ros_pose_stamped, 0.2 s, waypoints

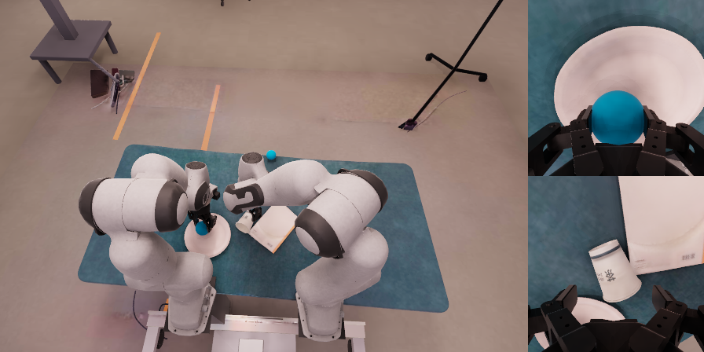R 302 50 111, -16 9 -98, -73 -69 5, 84. L 255 240 50, -34 4 -94, -38 -92 10, 50. Camera -198 -39 1205, 53 2 -85, 4 -100 0
right_pose: {position: {x: 0.3018, y: 0.0496, z: 0.1109}, orientation: {x: -0.914, y: 0.396, z: 0.091, w: 0.009}}
right_gripper: {position: 0.0845}
left_pose: {position: {x: 0.2555, y: 0.2399, z: 0.0496}, orientation: {x: 0.965, y: -0.198, z: -0.174, w: 0.014}}
left_gripper: {position: 0.0500}

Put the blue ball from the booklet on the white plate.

right_pose: {position: {x: 0.3034, y: 0.0485, z: 0.1051}, orientation: {x: -0.961, y: 0.271, z: 0.049, w: 0.007}}
right_gripper: {position: 0.0848}
left_pose: {position: {x: 0.2573, y: 0.2409, z: 0.0447}, orientation: {x: 0.965, y: -0.197, z: -0.174, w: 0.012}}
left_gripper: {position: 0.0388}
